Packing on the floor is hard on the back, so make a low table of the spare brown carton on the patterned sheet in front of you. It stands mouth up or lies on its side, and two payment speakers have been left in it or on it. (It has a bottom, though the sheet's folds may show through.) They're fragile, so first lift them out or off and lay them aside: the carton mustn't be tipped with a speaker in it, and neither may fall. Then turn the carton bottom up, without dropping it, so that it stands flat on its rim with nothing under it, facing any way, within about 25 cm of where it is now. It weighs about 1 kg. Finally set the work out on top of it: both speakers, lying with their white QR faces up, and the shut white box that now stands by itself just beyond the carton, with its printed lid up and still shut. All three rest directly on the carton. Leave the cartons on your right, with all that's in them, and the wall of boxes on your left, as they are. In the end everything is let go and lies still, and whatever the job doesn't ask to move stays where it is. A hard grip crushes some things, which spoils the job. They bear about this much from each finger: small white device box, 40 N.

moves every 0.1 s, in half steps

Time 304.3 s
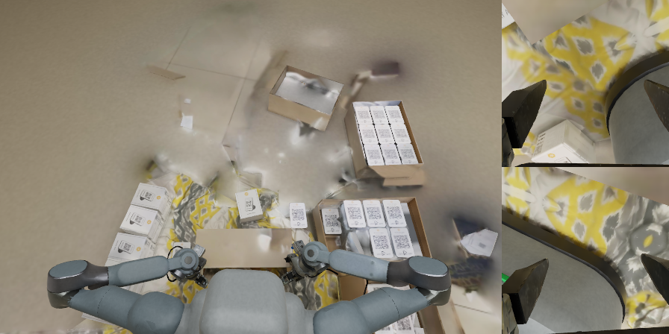C561 R537833285474593474589534530083e627716275 L435834287497599486590497456083e359721274

R516480555497492506505 L481478546486506487505e531338599
R522478566499492506506e455388580 L475472561488506483506e548312599
R527478573503492508500 L462466577488504481500e558304584
R530474587505490509505 L447458601491502477505e561306557
R527468596506490513500e454420541 L441452617493498473500e554342528
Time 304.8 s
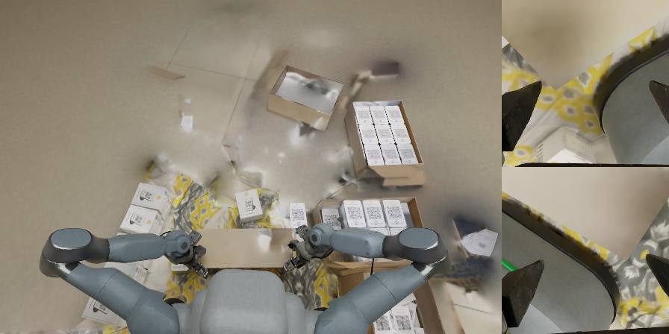C561 R539827298465588468582545536091e618695290 L437829297515596476583475451091e366694290

R531464611510490515507 L448450627494498466507e537396508
R532462617510490517505 L458452628496498462505e521450504
R528464618508492519507e473474525 L466460625495500460507
R526468620510492519505e469486532 L472470622496500462505
R520510590510494513505 L482516589497498476500e535522562
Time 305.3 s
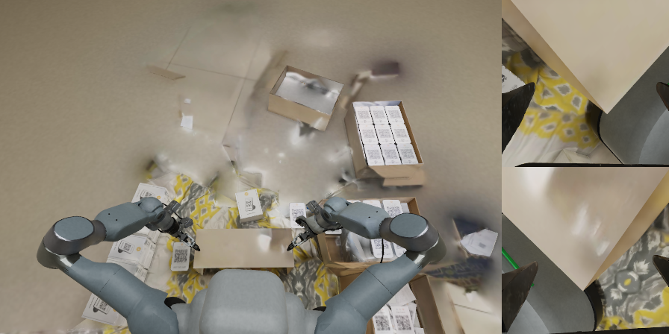C561 R544819323452582469569557545100e610687298 L433819324545584470568446451100e372685295

R509550559507496507500 L488556556499496488500e545532575
R499560524e462528551 L494564517
R496548515e457514545 L493556505
R503526506 L498530502
R504508504 L496512502e512502513
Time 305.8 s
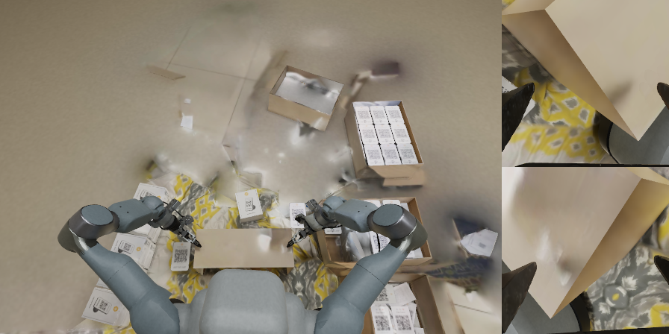C561 R545829327451581470567558546101e604692306 L433829328548582470567443452100e378691306

R499498508 L496502504e509494509
R497498508 L494502501
R499498508 L496500502
R499498508 L496500502
R499496508 L496500502
R499496508 L496502502
R499498508 L496502502
R499498508 L496500502
R499496508 L496500502
R499496508 L496502502
R499498508 L496502502
R499498508 L496500502
R499496508 L496500502
R499496508 L496502502
R499498508 L496502502
R499498508 L496500502
R499496508
R497496508
R497498508
R499498508
R499496508
R497496508
R497496508
R499496508
R499496508
R478500517 L517504508
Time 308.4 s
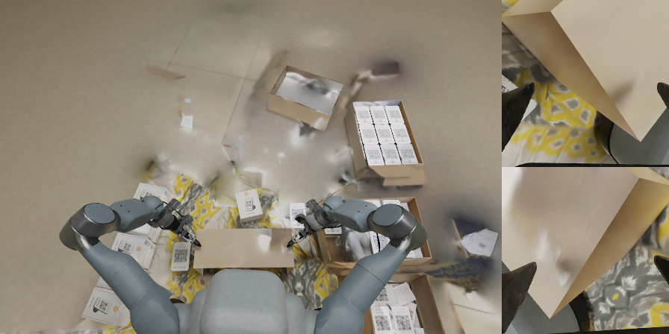C561 R544830327451581470567558546101e603692307 L433830329548582470567443453100e380690307

R455504527 L536508514
R446504522e448494540 L545510509
R453504513e448488536 L544510501e534498530
R466500506 L542502495e533490528
R466494506 L535498492
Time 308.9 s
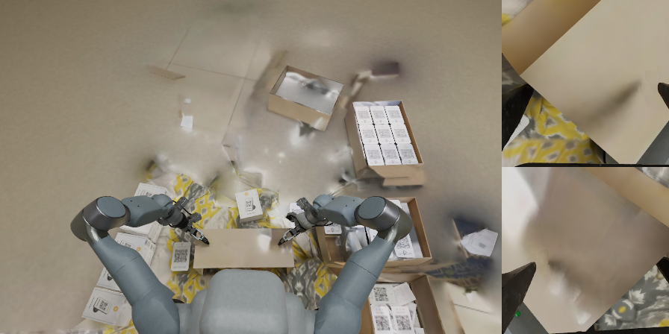C561 R535831330452582470568557546102e595691313 L441831331547583471568444453102e386689312

R458486505 L537492492
R452482505e458478521 L545488491
R452466501505496506500e461460512 L547472487503502494500e519472504
R453450497509496507500 L548456482507502491500e511456493
R453436493521498508500 L548444476517502492500
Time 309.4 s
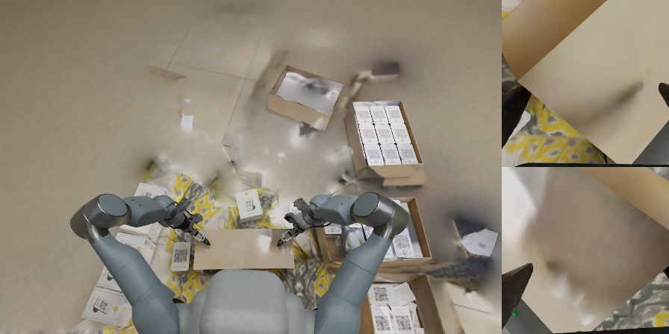C561 R535829329457586473571551549106e591685313 L441829330543587475571450450102e387684311

R452434487531498509500 L547440472525502493500
R453436477531496509506e526436449 L548442462527504493500
R454442471531494509500e527446451 L548448462529504493500
R455450477531494509500 L550454466529504491500
R456454481531496509500 L551458468527504491500
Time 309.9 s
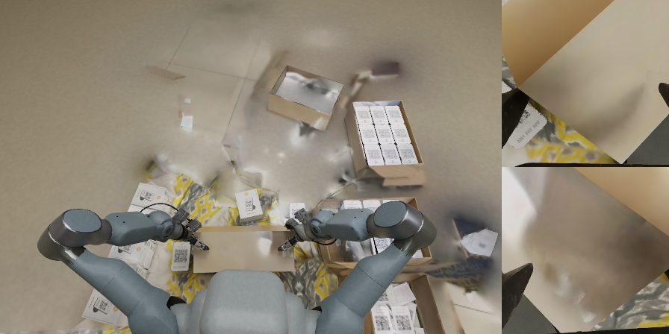C561 R535821325460591497571534562106e599673302 L441821327539592499572468438102e378674296

R456462487531496509500 L549466472529504491500e447508428
R456466489531494507500 L549470474529504493500e443522426
R458472489533494506500 L551476474529502491500
R458476489533494506500e530512478 L550478476529504491500
R458482485531494509500e529524487 L549484472527504493500
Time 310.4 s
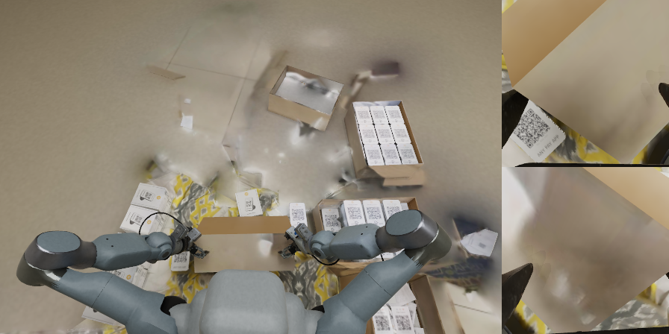C561 R535820324463590522572512569106e604673296 L441820325536590524573489432102e368678283

R456486483529494509500 L547488474527504493500e475534475
R460490480527496507500 L549492472525504491500e476538481
R458490483527494507500 L549494470523504491500
R458492483525494507500 L549496470521504492500
R456494483521494508500 L549496472521504492500
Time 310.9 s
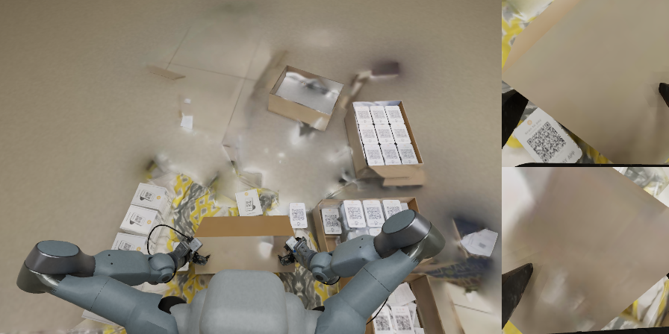C561 R535822323466584543572494569106e607683299 L442823323533583545573508432102e363688279

R454496483519494510500e508558517 L547498474519504492500e491548509
R454498485521492510500e510564517 L548500476517504492500e491552509
R454500485521492510500 L546500481519506492500
R452500487521492510500 L544502483519504490500
R451500492521494510500 L543502487519504490500
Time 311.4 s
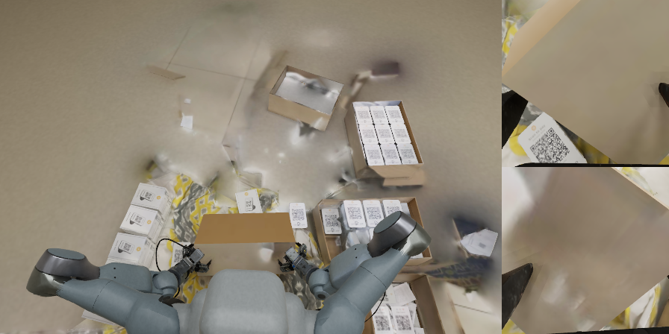C561 R536828320468576557572481566106e608700304 L442828320531576558573520435102e360703279

R451500492521494510500 L541502487519504492500
R451502492521492510500 L541502485519504492500e507558527
R453504491519492510500 L542506483519506492500
R454506489519492510500 L542508483519508494500
R454506489521492508500 L542510483517506494500
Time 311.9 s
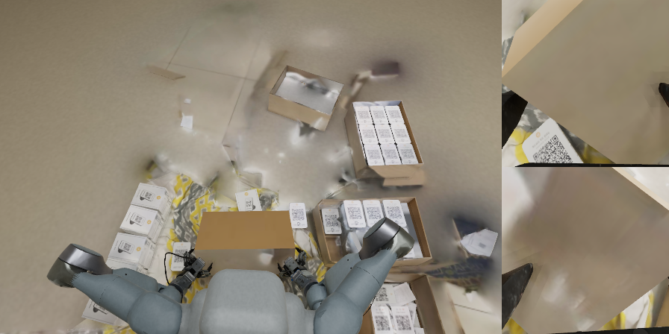C561 R536834317469566568572469562106e608719305 L443833317529565570573532440102e362718285

R453506477515492508500e511574477 L539512471511506493500
R454508467507492509500e522564461 L540512459507508491500
R457508457503494512500 L543512451503508492500
R457508455505494511500 L542516449503508492500e509556493
R458512446503494512500e519558452 L544520441501508492500e504556481
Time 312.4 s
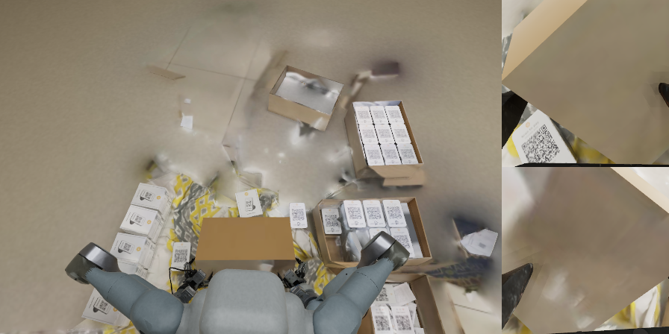C561 R536841306470563571572466561106e611735297 L443840307529562573573535442102e366731288

R455516441499492510500e527554439 L536528429497508492500
R457508459499492510500 L538518443495508493500
R459510462497492510500 L540522445493508491500e502532482
R461516458495494513500e512528462 L542524445491508489500e499532474
R459514458495494513500e517524456 L538524445489508491500
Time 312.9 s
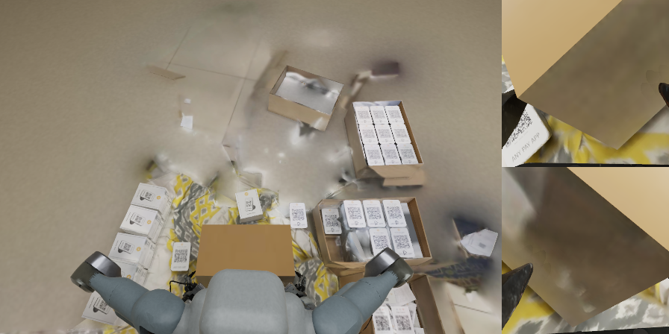C561 R536850292469567567572470563106e615744286 L442848294530565569573531439102e366740283

R458510469495494511500 L539520455491506491500
R460506480497494510500 L540518463493506491500
R460506484499494510500e502518482 L541514469495506491500e502524480
R458502487499494510500e505516477 L539510475497506492500e497518476
R457494495501494510500 L538502482499506492500
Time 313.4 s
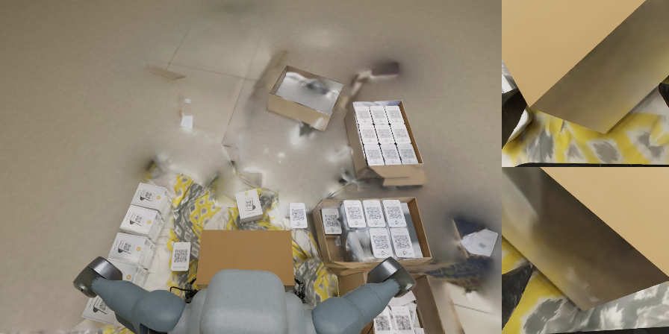C561 R536856285468570564572474565106e617748280 L443854287530569566573528438102e366744280

R458490501503494510500 L540500483499506490500
R458490503503494510500 L541500485499506490500
R458490503503494510500e501510488 L541500487499506492500
R456490503503494512500e502510484 L541498489499506492500e500514486
R456490503503494512500 L543498487499506490500e498512482
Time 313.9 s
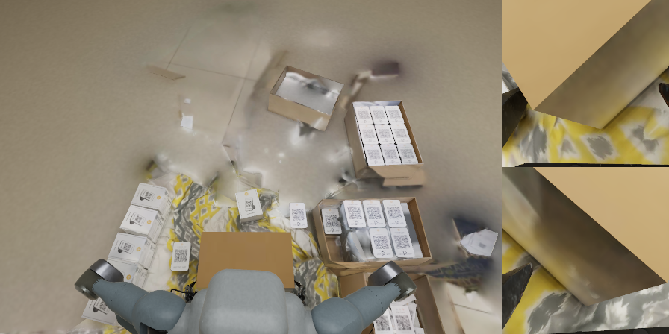C561 R536858283468571563571474565106e617749277 L443857284530569566573528437102e367746278

R456484505503494512500 L541494491501506490500
R457480507505494511500 L542490495501506492500
R455480509505494509500 L542488497499506492500
R455480511503496510500 L542488497499504490500
R455480511503496512500 L542486497499504490500
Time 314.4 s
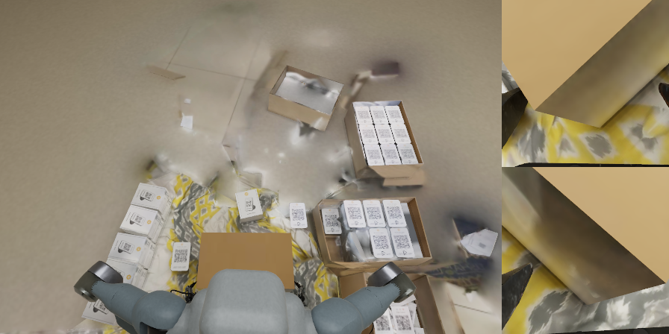C561 R536859283468571563571474565106e617750276 L443858284530569566573528437102e366746277

R455478511503494512500 L542486497501504490500
R455478511503494510500 L542486497501506490500
R457478511503494510500 L542488497499506490500
R457478509503494512500 L542488497499506492500
R457478509503496512500 L542488497501506492500
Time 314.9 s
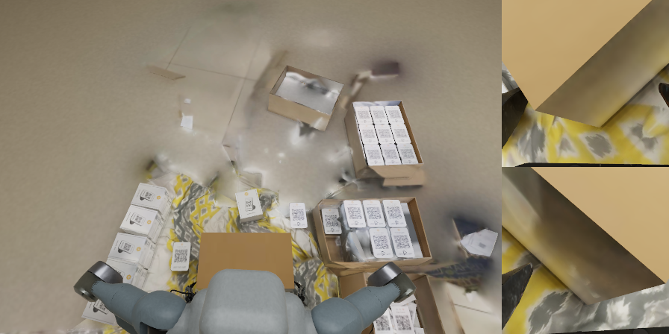C561 R536859283468570563571474565106e617750276 L443858284530569565572528437102e366746277

R457478509503494512500 L544486497501504490500
R457478509503494510500 L544486497501504490500
R457478511503494510500 L544486497499506490500
R457478511503494512500 L542486497499506490500
R457478511503496512500 L542486497499506490500
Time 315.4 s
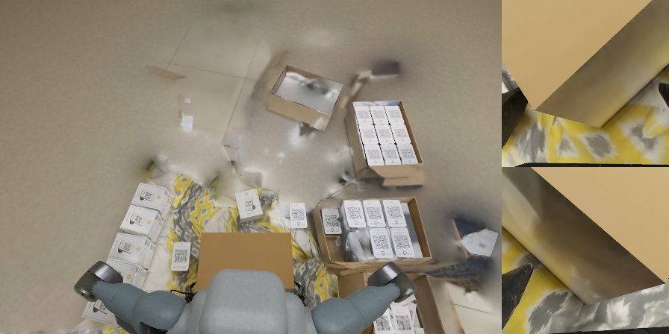C561 R536859283468570563571474565106e617750276 L443858284530569566573528437102e366746277

R457478509503496510500 L542486497501506490500
R457480509503494510500 L544486497501506490500
R457480509503494512500 L542486497499506492500
R457480509503494512500 L542486497499506492500
R457480509503494510500 L542486497499504490500
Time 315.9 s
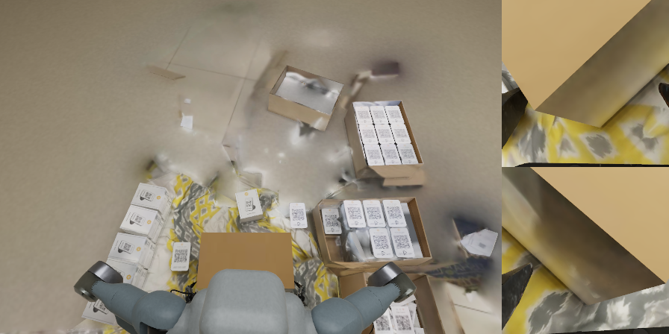C561 R536859283468570563571474565106e618750276 L443858284530569566572528437102e366746277

R457478509503494510500 L542486497501504490500
R455478509503494510500 L542486497501504490500
R485488510503494512500 L512496497499506490500
R515496510503496512500 L483506496499506490500
R534490512505496506500 L464498498502504496500
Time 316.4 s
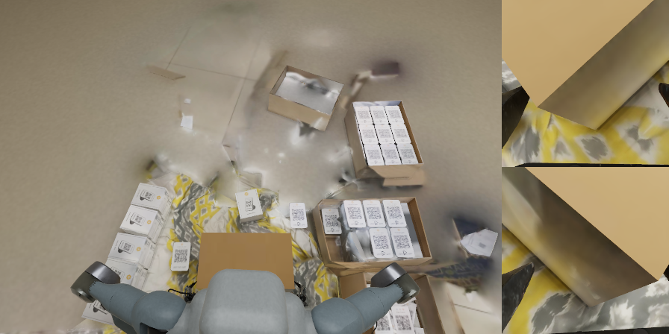C561 R538858282463569563571477567103e620746274 L441858283535568565572524435102e364743275

R550484512e536450466 L448490500e472454467
R535448508e547432450 L463452494e460430452
R519416508 L479420494
R501400512500502504500 L498404498500496496500
R502402514501504506500 L501404506500494496500
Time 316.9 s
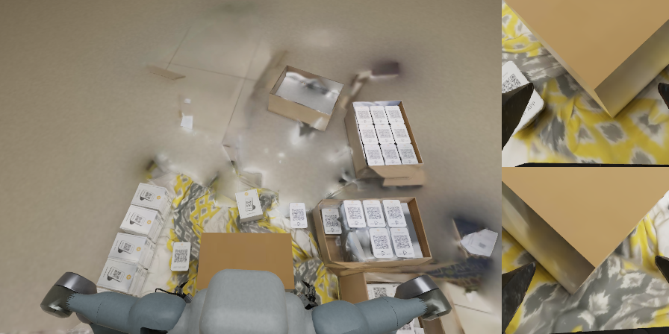C561 R545843282463569562570477567102e630729262 L434843282535568565573524436101e357727265

R492428553499508510508 L515432547501482490500
R486458586496510515500e516450444 L530460587502468482500
R480472623498512518506e507476473 L549476625505460475500
R483482635496514521500 L554486637505458475500e521568542
R476486640497514523505 L559488642507458473494e527576543
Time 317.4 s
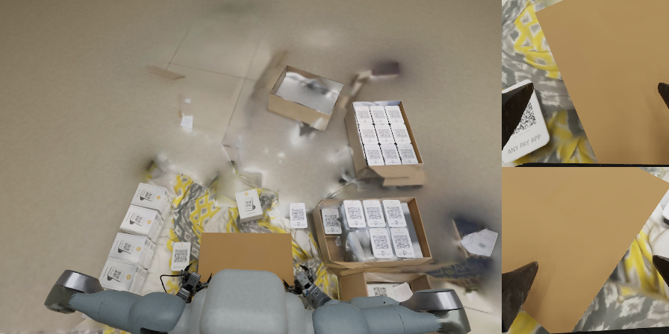C561 R541838301459569560580495560098e633720255 L441837307523563575592511463101e359730269

R476488642496514521500 L554490639507456473494
R475488638496512521506 L552492639505456473493
R478486639498512520500e490518537 L550490641505456475500
R478490641496514521505e486524538 L549490643507456475495e552584534
R477494637492514521500 L551492643505456473500e557588522
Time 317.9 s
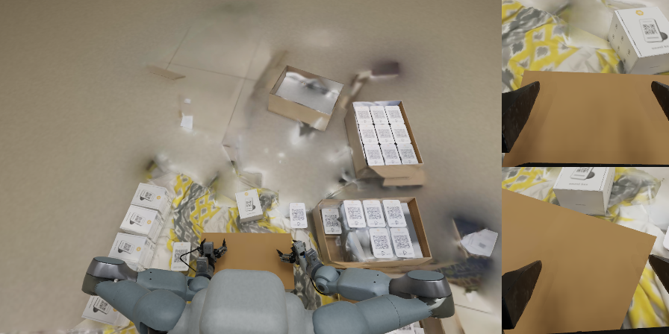C561 R535838332454567558586517549093e629724266 L453836341505558581599489502092e371750282

R476498640490516521504 L542504636501454472495
R478500645490518521500 L544504636501456470500
R475506648489522523504e466544558 L539510630498458468494e568574514
R477512650485524524500e462554553 L537514629498460466495e568576496
R474524640479528525490 L527536600489468461492
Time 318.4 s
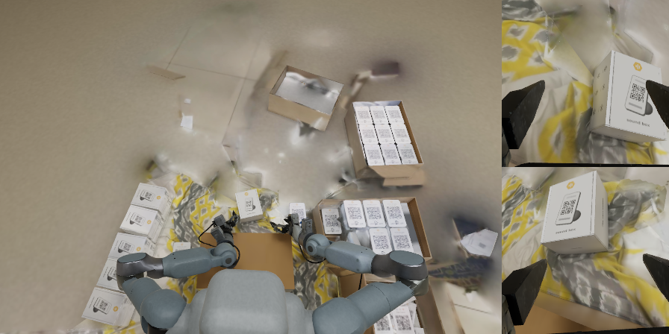C561 R528843363451566556587542526084e621734282 L465840371494562578585462537084e386768286

R473532638477532525494 L521546582487476457494
R471542620474534523492 L506552554488488461492e510530463
R476550607472534521500e437566547 L505558530486498461495e496528448
R477556597474530517493e430568540 L496574519482500464493
R481560597478528515495 L491574531486500467495
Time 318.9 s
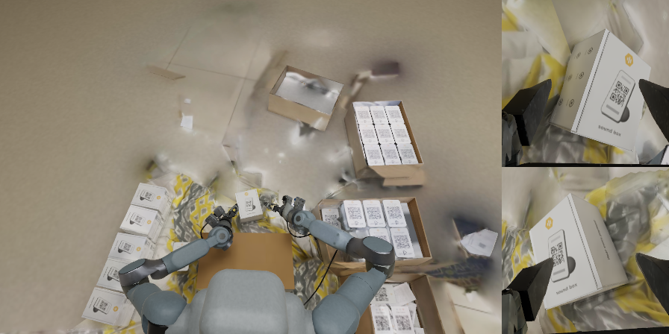C561 R519856387452571551578561489074e605749295 L471855382515571569565440547074e390774280

R481558585487518510500 L486570540492498481500
R486556574496510504500 L487568542495498493500
R494546555 L496552537
R497534543 L492538533e533520504
R501514528 L494520519e520514498
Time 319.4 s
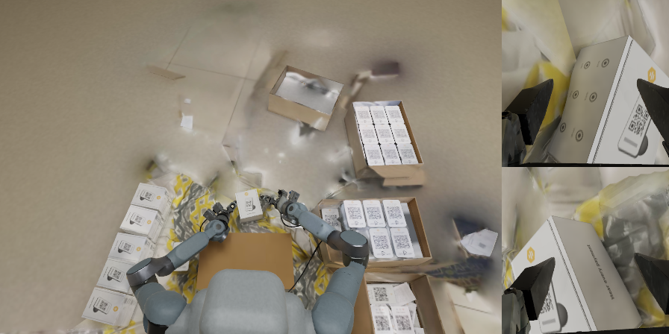C561 R516868399452572551575563482072e590758302 L469867391520572567561438549072e395778281

R502500516 L496510504
R501494510 L498504498
R499492508
R499492508
R499492508
R499492510
R499494510
R499494508e500506496
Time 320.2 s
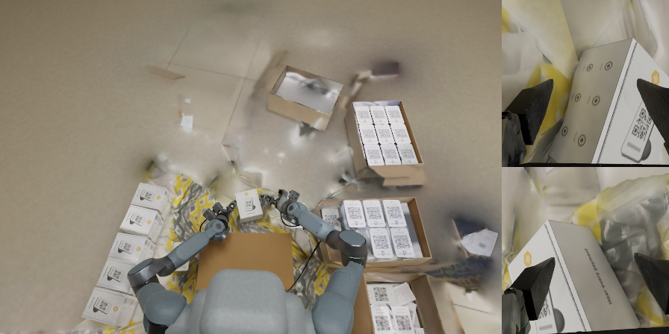C561 R516869400453572551575563482072e589758303 L469868391519572567561438550072e396779281

R497494506
R498494504
R500496504
R501496506
R501496506
R501496506
R501496506
R501496506
R501496506
R501496506
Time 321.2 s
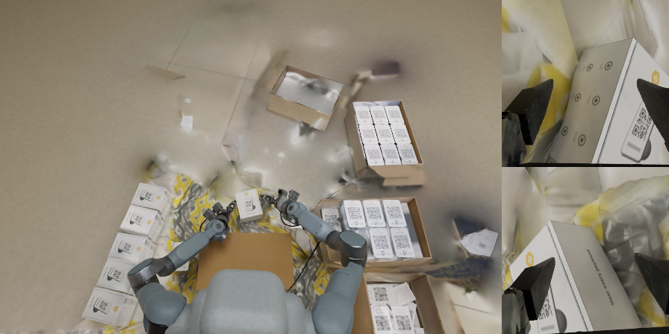C561 R516869401453571551575563482072e589759302 L469868391519572567561438550072e397779281

R500496504
R498498502
R498496502
R498496502
R498496502
R498496504
R500498504
R474500505 L523504511
R442502507500498500500 L549508525500498498500
R424502501 L562506529
R435504495 L553506526
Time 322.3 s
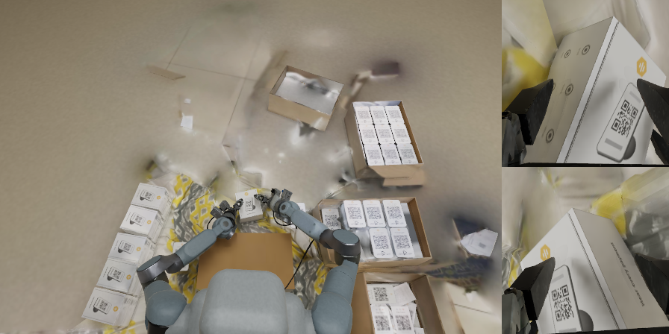C561 R505869401452571551576563483072e584761304 L479869395520572567559437550072e404782284

R455504491 L540504520
R460502488 L532500514
R467498492e489516493 L523500511e527510505
R458496489e487516493 L529496509e527510503
R455470477 L530468499500504498500
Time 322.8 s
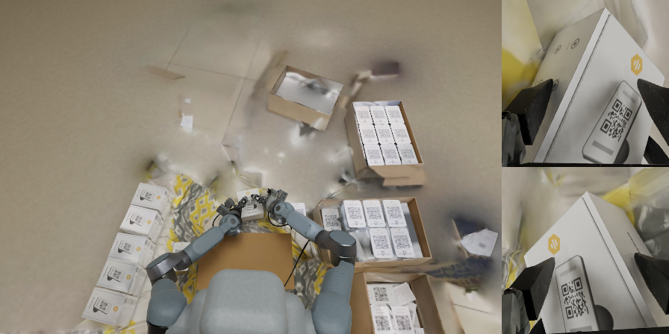C561 R502869401456573553577561481072e583763304 L483870398517573566560439551073e410783287

R454442467498498504500 L531442488500506498500
R453404463499500506500 L535400486504510496500
R454380465501500508500 L536376484503510494500
R451368461501500510500e551482474 L534364482505510493500e465486490
R453370459501500508500e545490473 L538362480505512493500e470490487
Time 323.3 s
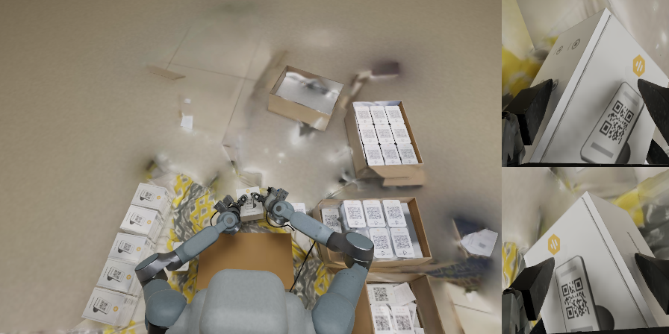C561 R502848395460574554577560476073e594757300 L484849393519574565563440550073e401779286

R452374451501500510500 L535368472503512494500
R451376445501500510500 L534370466503512494500
R452380433501500508500 L535374454505514491500
R451384423501500508500 L534380442505514491500e470488481
R452412413501498508500e523506471 L533408434503514494500e477496474
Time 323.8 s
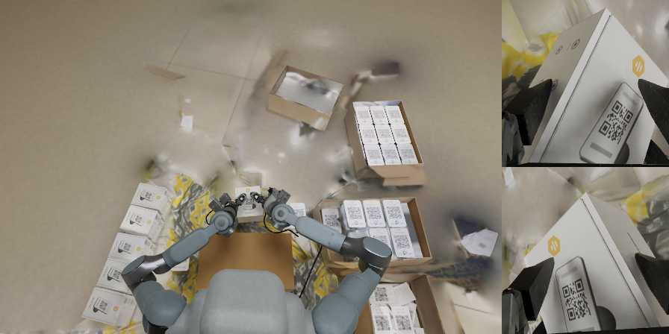C561 R502823384464573558574560470074e604752295 L483824383523574564566440546074e392775283

R454436413501496508500e516516468 L534430432503514494500
R454450411499496510500 L532444430503512494500
R457464437501494508500 L531458454503510494500
R456474435501494508500 L530468448503510492500
R458478416499496508500 L528474432501510492507
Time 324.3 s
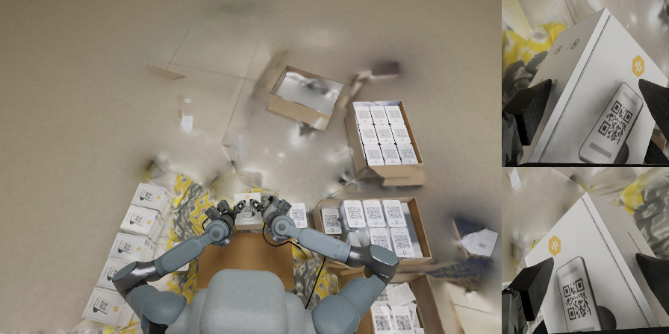C561 R502815370466573560572561467074e608753288 L483816370526573563568440543075e386773277

R461480402499496506500 L529476418501512494500
R462484430499494506500 L528478444501510494500e491504471
R462490428499494506500e499522478 L527486440501510494500e492506465
R464492418501496506500e501528470 L526488431501510494500
R465496403499498508500 L527490416501510492500
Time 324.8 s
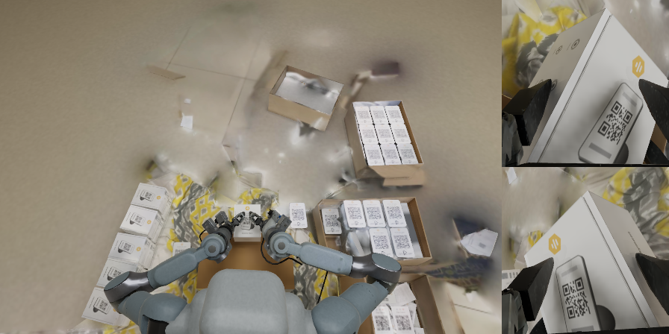C561 R501815355468572561571561465074e610756282 L482816356528573562569440540075e381771268

R468492431499496506500 L528488442501508492500
R468494431499494506500 L527490440501508494500
R469490423501496506500 L524488431501510494500
R471498407499498506500e498532462 L525494417499512494500
R472494433499496506500e496532464 L523490441501508494500e490498465
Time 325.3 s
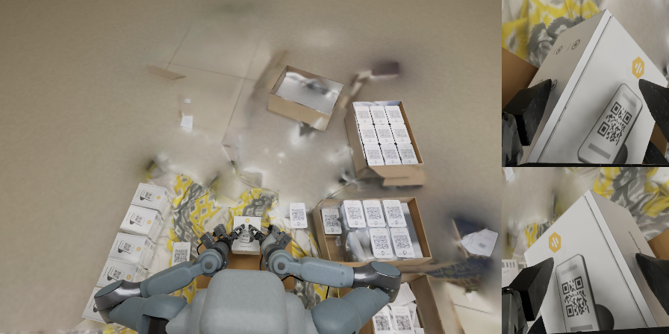C561 R500816340469573561571561464074e612759276 L482816342530573561571440537075e376768261

R473502443497496506500 L527498451499506492500e496502466
R476500452501498506500 L525500455501506492500
R476504450501498506500 L525502455499508492500
R476500463501496506500e494524468 L524498465499506494500
R477502474501494506500e496524464 L523500475499504494500
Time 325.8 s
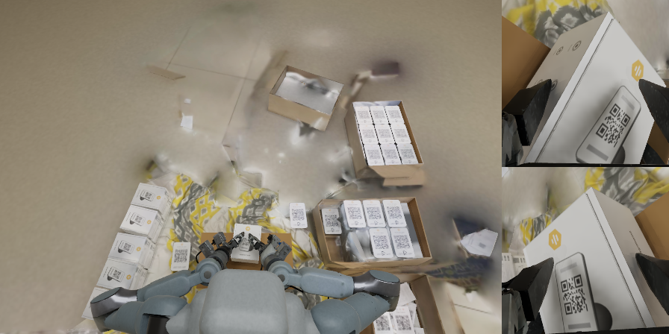C561 R500819331470573562570561463074e611763270 L482819334531573561571440536075e374767255

R480504480499496506500 L524504479501504494500
R480504484501496506500 L524506481501506494500
R478500486503496506500 L522506481499504494500
R478498486503496506500e495516476 L520506482499504494500
R481498488501496506500e495516472 L520506484499504494500
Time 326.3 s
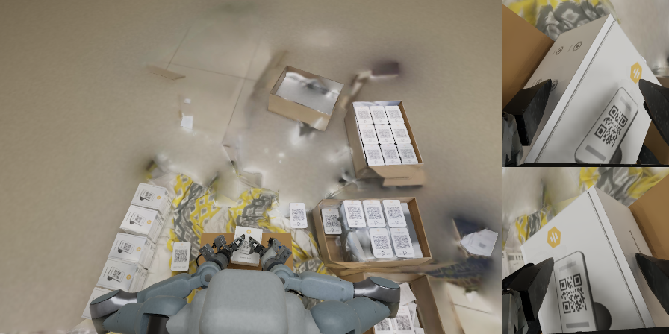C561 R501823329470573561570560463074e611765265 L482822332532572561571439535075e374767253

R479498488501496506500 L518506484500504496500
R479498490503496506500 L519504486
R479494492503496506500 L519502488
R481492494501496506500 L521498490499504494500
R481488496501496506500e495508491 L521494490499504494500
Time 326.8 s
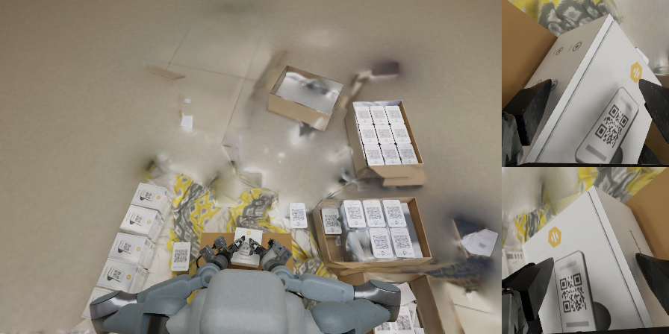C561 R501824328469573561570561463074e612766262 L482824332532572561571439535075e374767253

R479488496501496506500e493510493 L521494490499502494500e505508491
R479488496503498506500 L519494490e505508491
R479488496 L519492492
R477488495500496504500 L519492494
R477488495500496504500 L519490494
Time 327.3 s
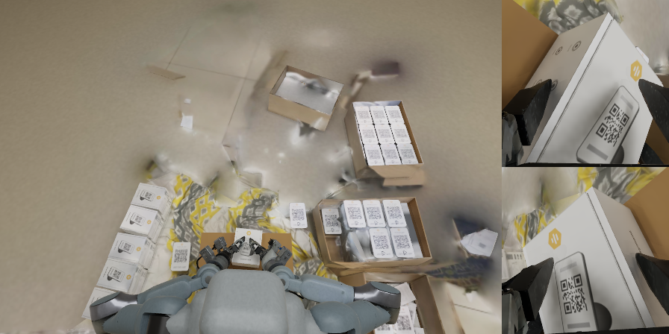C561 R501824328469573561570561463074e611767261 L482824331532572561571439535075e374767252

R477488495501496506500 L519490494
R477488495501496506500 L519492494
R479488496503496506500 L519490494
R479488496503496506500 L519490494
R479488494501496506500 L519490494
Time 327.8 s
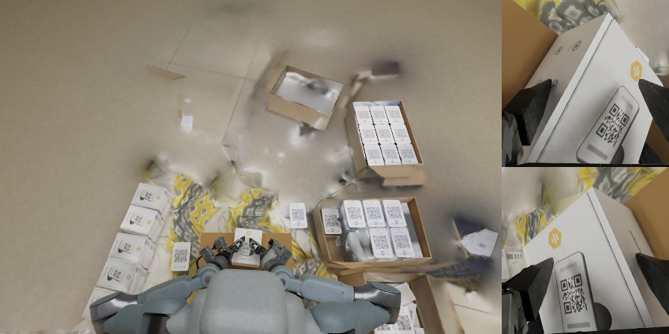C561 R501824328469573561570561463074e612767261 L482824331532573561571439535075e374767252

R479488494 L519490494
R479488494 L519492494
R479486494 L521492494
R479486494 L519490494
R500488496502496504500 L499492494
R518490496502496504500 L479496494
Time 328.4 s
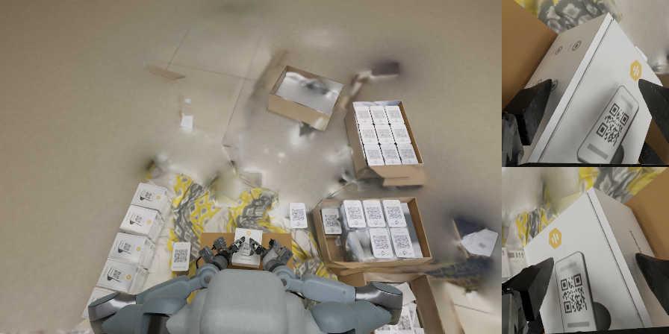C561 R501824328467572561570562464073e613765260 L482824331534572560570437535074e372764252

R532484496500498504528 L465488496500504498527
R542484497500500500529e533464468 L456484499500500502529
R529484521499494506522e531462474 L420500519491504509521
R515494543496488515506 L381524536480506516506
R521496564498488514500 L352528563483506524500e459410511
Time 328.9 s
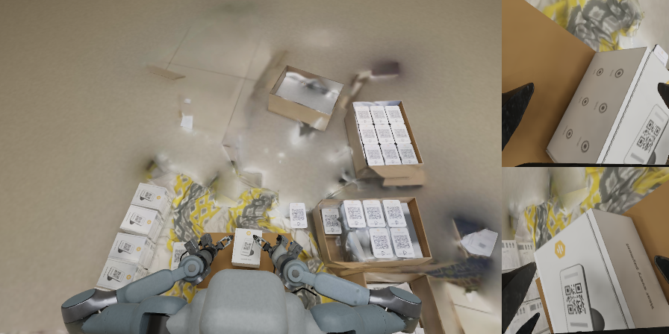C561 R507821331457571556567567467101e621755255 L464826332533580550575446537101e361747253

R526496568499488512500 L354530563483506524500e473432507
R528500567499486512500 L351536555481506524500
R532506569497486510500 L349538553481506524500
R553524576494484499500 L350548541481510526500
R568538583493480489500 L350556529481514526500
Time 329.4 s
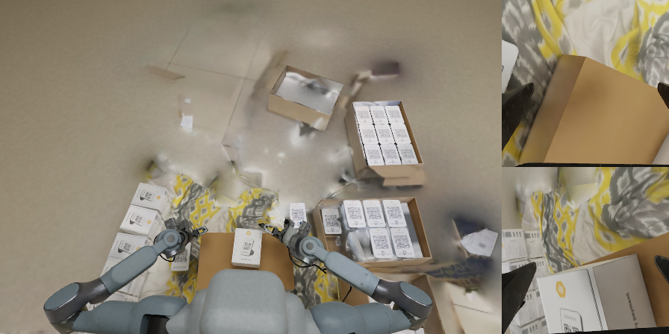C561 R514824346444570544567569475101e623750258 L430836342519593531588470536101e357736255

R589560589493480477500e482516540 L371564501485516524500
R601574587492480467500e474524553 L389570482487518524500e502504496
R608586578491480457500 L425572456488522519500e501504492
R607586572491480453500 L446568450494520517500
R602590561491482453500 L461566438496522515500
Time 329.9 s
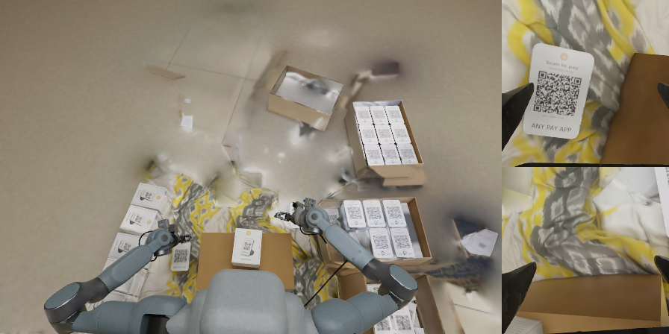C561 R538844363464589527591540487101e617753273 L410853335507597522597489519101e357736255

R603592557492482451500 L464564434493522513500
R600592551491482453500e457492585 L469560437493520511500
R596588549491482455500e457466602 L469556443495518511500
R581574543494486462500 L475556455497514508500
R560564531495490472500 L482558464497510506500
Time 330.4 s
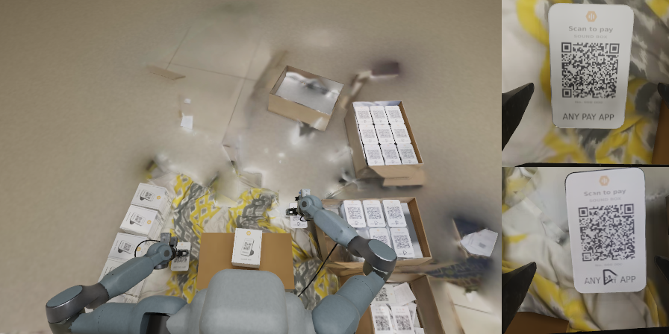C561 R559865375496598518600504500101e606751292 L403866323501598518600499503101e358737253

R530556517497496488500 L490552481496506504500
R515548510 L493548495
R509528505e488492519 L496526504
R502514498e496488515 L494510503e501498508
L496500502e497492508
